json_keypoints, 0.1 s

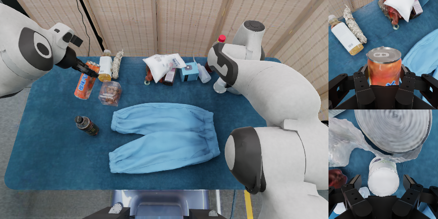R 710 -316 82, -1 -2 -100, -98 -18 2, 77. L 625 282 251, 18 -31 -93, -58 -80 15, 53. Camera 229 -20 847, 37 0 -93, 2 -100 0
{"right": {"points": [711.5, -313.4, 201.7, 757.4, -306.9, 80.9, 662.0, -324.1, 82.6]}, "left": {"points": [603.7, 319.2, 363.3, 603.5, 253.1, 256.7, 646.2, 311.3, 245.5]}}

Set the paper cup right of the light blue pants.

{"right": {"points": [711.1, -313.3, 200.8, 758.3, -305.5, 80.5, 662.8, -322.7, 81.1]}, "left": {"points": [531.8, 376.9, 343.9, 556.0, 311.4, 245.0, 579.4, 334.6, 240.9]}}
